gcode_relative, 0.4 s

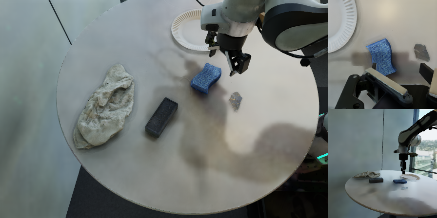R 412 -120 102, -2 -3 -100, -67 74 -1, 88. Camera 557 347 697, 4 -45 -89, -100 -8 0

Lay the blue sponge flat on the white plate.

G91 G1 X10.4 Y-6.7 Z-10.4 A0.7 B-0.1 C1.7 S87.8
